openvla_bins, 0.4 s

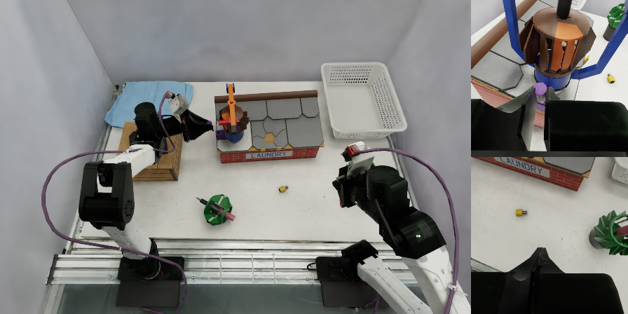R 269 69 778, -28 -43 86, 94 -32 15, 0. L -89 -106 939, 93 -30 19, 35 75 -56, 13. Camera 958, -4 -51 -86

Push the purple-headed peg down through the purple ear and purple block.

128 128 128 128 128 128 0 130 130 131 127 128 128 0
